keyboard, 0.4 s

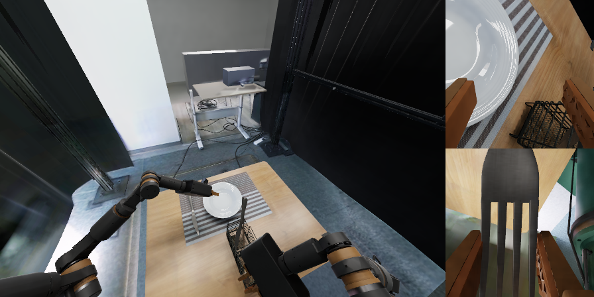R 62 549 69, -55 83 -11, 52 24 -82, 22. L -44 572 367, 75 63 18, 64 -64 -42, 40. Base. Camera 741, 0 64 77, 100 0 0

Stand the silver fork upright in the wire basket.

R> r4 w5 k2 e1 j1 x22 L> d14 r12 s8 i4 e4 l2
